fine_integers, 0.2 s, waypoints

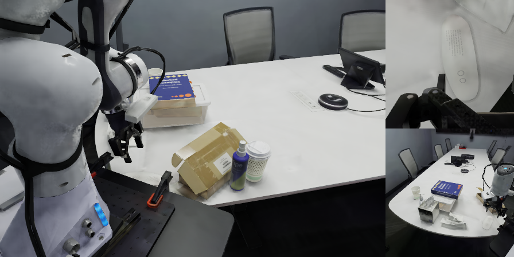R 304 63 120, 1 -24 -97, -100 -8 1, 75. Camera -231 -366 674, 76 32 -57, 39 -92 0
30430,6278,11951,21782,-20093,2559,7516

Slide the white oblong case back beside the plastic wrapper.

31261,6839,9951,21751,-20328,2553,7505
